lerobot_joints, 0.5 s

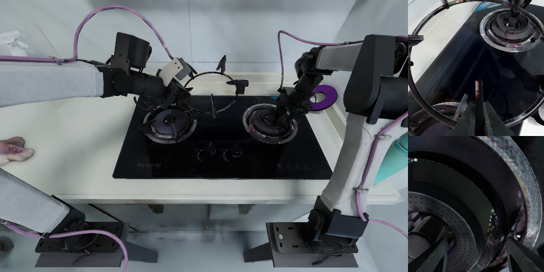R joints -7 126 95 -59 -6 -10, 416 -334 32, 2 10 -99, 5 -99 -10, 51. L joints -25 93 62 -9 30 26, 370 41 182, 40 -73 -55, -89 -45 -5, 5. Camera -63 -15 544, 60 0 -80, 0 -100 0
{"right_j1.pos": -7.1, "right_j2.pos": 125.5, "right_j3.pos": 95.1, "right_j4.pos": -59.2, "right_j5.pos": -5.9, "right_j6.pos": -9.8, "right_grip.pos": 57, "left_j1.pos": -24.5, "left_j2.pos": 92.7, "left_j3.pos": 62.4, "left_j4.pos": -9.2, "left_j5.pos": 29.9, "left_j6.pos": 26.1, "left_grip.pos": 6}

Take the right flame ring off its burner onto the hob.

{"right_j1.pos": -7.0, "right_j2.pos": 126.2, "right_j3.pos": 92.6, "right_j4.pos": -56.0, "right_j5.pos": -5.8, "right_j6.pos": -9.7, "right_grip.pos": 56, "left_j1.pos": -24.5, "left_j2.pos": 92.7, "left_j3.pos": 62.4, "left_j4.pos": -9.2, "left_j5.pos": 29.9, "left_j6.pos": 26.1, "left_grip.pos": 0}
